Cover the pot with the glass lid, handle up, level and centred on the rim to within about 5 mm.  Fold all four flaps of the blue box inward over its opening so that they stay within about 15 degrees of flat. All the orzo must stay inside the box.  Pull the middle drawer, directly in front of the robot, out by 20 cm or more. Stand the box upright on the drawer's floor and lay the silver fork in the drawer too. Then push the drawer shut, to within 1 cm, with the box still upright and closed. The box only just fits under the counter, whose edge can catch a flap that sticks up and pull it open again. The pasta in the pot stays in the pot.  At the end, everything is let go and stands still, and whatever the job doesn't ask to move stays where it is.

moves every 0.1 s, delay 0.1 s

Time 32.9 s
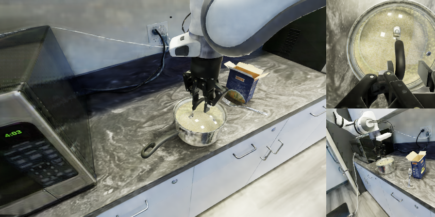C542 R522581338500600501563500422056e607476258

R552476485505506503537
R565484481506507504528
R572505477507508505518
R577521474507509505510
R574538475507509505500
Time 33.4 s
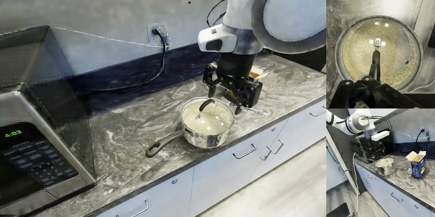C542 R541582331499600504559504419088e616470249

R567546477508509506500
R559551481508509507500
R554553484508509507500
R550554487508509507500
R548554489508508506500
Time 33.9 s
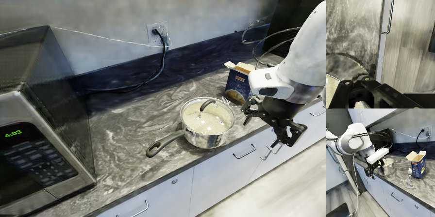C542 R565605320495599508551510415088e623467245

R542554494509508506500
R537557499509507506500
R523558509511506507500
R511560518512504507500
R497558527513503507500
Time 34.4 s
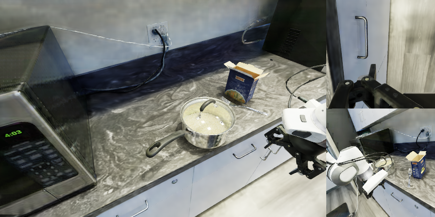C542 R582629314489597520543523413088e616473256

R487556532514502506500
R481550535511501504500
R479544538509501503500
R479535539507501502500
R480528539506502502500
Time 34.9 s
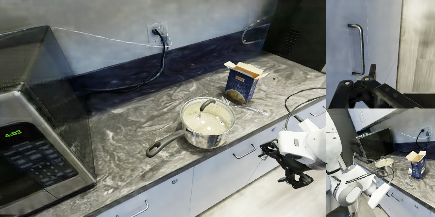C542 R580644318486595527543530415088e604486271

R483517533506502502500
R486508527505502502500
R488502522505501502500
R489499519504501502500
R489498518504501503500
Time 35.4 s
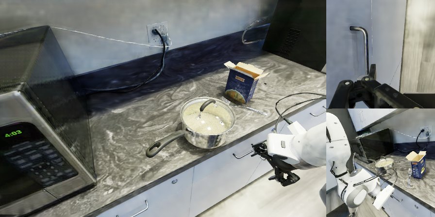C542 R578649322486595528543531415088e599492276

R490498518504501503500
R491499515503501502500
R494501509
R496501504
hold
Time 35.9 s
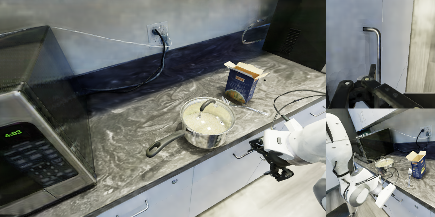C542 R576648327485594532541535416088e598493277

hold
hold
hold
hold
hold
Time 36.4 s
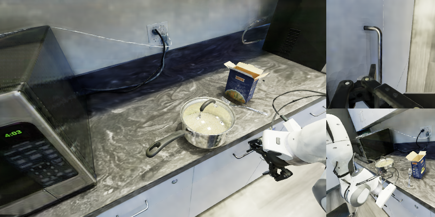C542 R576649327485594532541535416088e597495277

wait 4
R501507504
R501516509
R500524511
R498531512
R497526510
R495520506
R497512500
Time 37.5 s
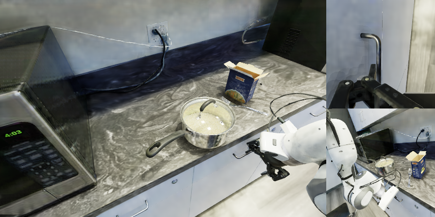C542 R577655329486594531541534416088e596499280

R499507494
R505504482498500500500
R510503471496500499500
R516503459494500498500
R521502449493500497500
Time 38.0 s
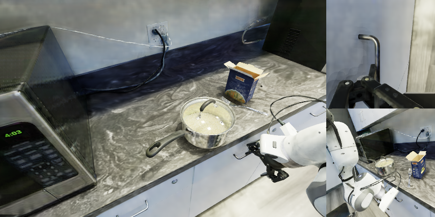C542 R578656327485594532541535416088e596500281

R523501446492500496500
R523500446492500496500
R521495451493500496500
R518489456495500497500
R515471462495500497500
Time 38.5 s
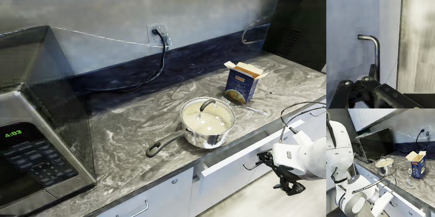C542 R584655313487596526542529414088e598494276

R513453468496500498500
R508433478496500498500
R505419487495500497500
R498419500496500498500
R493423508498499499500
